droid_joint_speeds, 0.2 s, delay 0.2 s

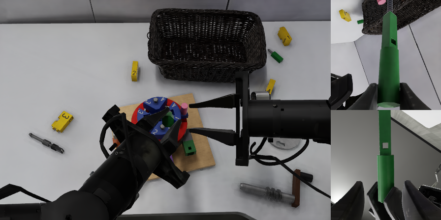R joints 18 77 -41 88 60 29, 229 -48 254, 16 95 -26, -83 -2 -56, 35. L joints -79 76 -48 84 47 105, 217 0 264, 79 -45 -41, 59 72 36, 18. Camera -9 9 698, 50 -1 -87, -1 -100 1

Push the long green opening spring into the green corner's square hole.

[0.12, 0.07, -0.02, 0.10, -0.10, -0.06, 0.65, 0.00, 0.00, 0.00, 0.00, 0.00, 0.00, 1.00]
